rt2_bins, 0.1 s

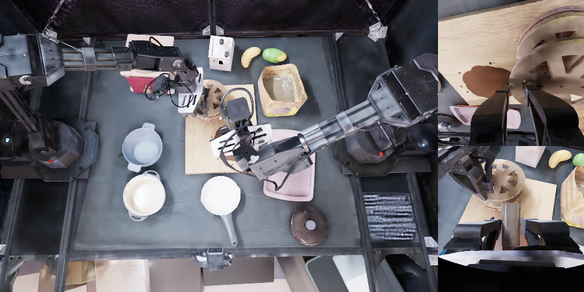R 13 -51 150, 71 20 -68, 28 -96 1, 24. L 88 25 90, -17 -24 -96, 98 -16 -14, 16. Camera -282 -15 874, 32 0 -95, -2 -100 -1

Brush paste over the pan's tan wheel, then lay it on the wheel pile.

0 128 128 128 128 128 128 255 128 128 126 129 127 127 255
